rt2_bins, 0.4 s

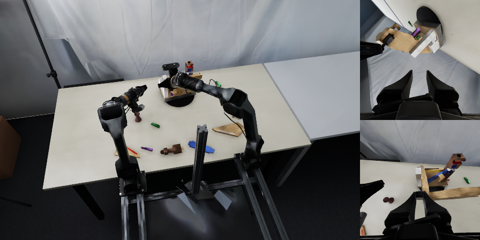R 401 32 252, 71 10 -69, 14 -99 1, 16. L 434 181 204, 69 -69 -20, 40 61 -68, 30. Camera -560 166 1146, 62 -12 -78, -18 -98 0

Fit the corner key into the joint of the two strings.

0 127 127 120 126 132 126 255 128 128 128 128 128 128 176
